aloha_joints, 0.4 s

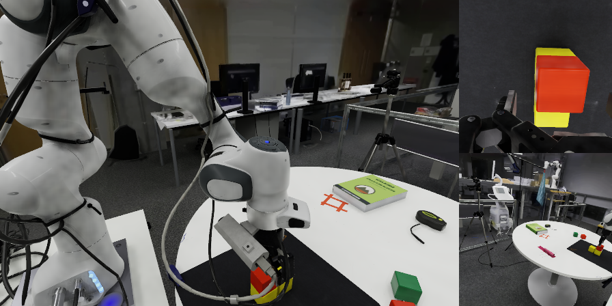R joints -31 9 -3 -145 8 156 -46, 391 -256 98, 2 0 -100, -6 100 0, 90. Camera 133 -577 584, 42 82 -38, 88 -47 -3
[-0.534, 0.157, -0.047, -2.532, 0.143, 2.720, -0.811, 1.00]

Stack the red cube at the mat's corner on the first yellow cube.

[-0.535, 0.001, -0.061, -2.529, 0.077, 2.553, -0.759, 1.00]
